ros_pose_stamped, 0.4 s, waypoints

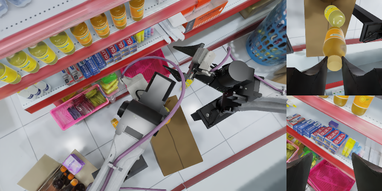R 246 -97 688, 86 51 6, 48 -84 24, 68. L 102 35 648, 13 -26 -96, 1 -96 26, 23. Camera 78 109 1229, 18 -11 -98, -50 -87 0
right_pose: {position: {x: 0.2460, y: -0.0967, z: 0.6877}, orientation: {x: -0.635, y: -0.260, z: -0.719, w: 0.107}}
right_gripper: {position: 0.0684}
left_pose: {position: {x: 0.1019, y: 0.0351, z: 0.6477}, orientation: {x: 0.989, y: 0.013, z: 0.066, w: 0.132}}
left_gripper: {position: 0.0229}

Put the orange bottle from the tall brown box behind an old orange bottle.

right_pose: {position: {x: 0.1898, y: -0.0642, z: 0.6723}, orientation: {x: -0.593, y: -0.323, z: -0.722, w: 0.147}}
right_gripper: {position: 0.0681}
left_pose: {position: {x: 0.1888, y: 0.0496, z: 0.6989}, orientation: {x: 0.969, y: 0.088, z: 0.131, w: 0.191}}
left_gripper: {position: 0.0000}
